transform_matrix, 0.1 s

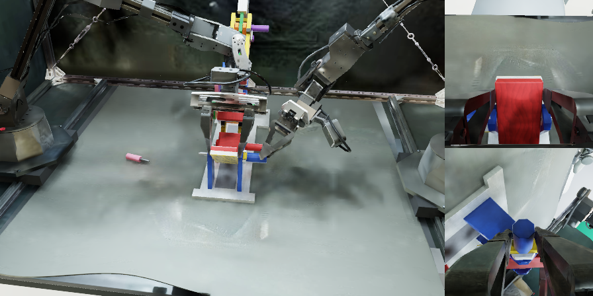R -28 -78 88, -61 50 -61, -71 0 71, 18. L -55 -3 110, -71 2 -71, 1 100 2, 51. Camera -745 -87 587, 82 11 -56, 13 -99 0
right matrix: -0.354 -0.709 -0.610 -0.028 -0.863 -0.003 0.505 -0.078 -0.360 0.705 -0.611 0.088; gripper: 0.018
left matrix: -0.706 0.012 -0.708 -0.055 -0.002 1.000 0.019 -0.003 0.708 0.015 -0.706 0.110; gripper: 0.051

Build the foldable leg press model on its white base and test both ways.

right matrix: -0.352 -0.708 -0.612 -0.028 -0.865 -0.004 0.502 -0.078 -0.358 0.706 -0.612 0.088; gripper: 0.011
left matrix: -0.706 0.012 -0.708 -0.055 -0.003 1.000 0.020 -0.003 0.708 0.016 -0.706 0.110; gripper: 0.011
